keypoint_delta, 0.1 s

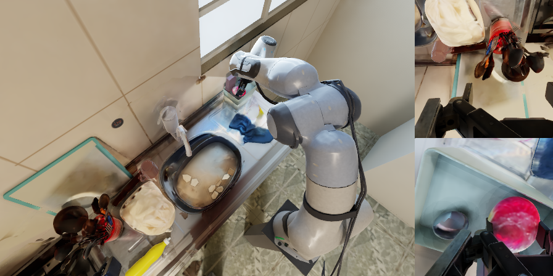R 175 877 724, -20 98 6, -32 -1 -95, 53. L -272 564 -81, -33 87 36, -73 0 -68, 88. Camera 1007, 0 90 44, 100 0 0

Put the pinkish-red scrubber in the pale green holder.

R503512498491499479506500525 L500500500497500497503500503
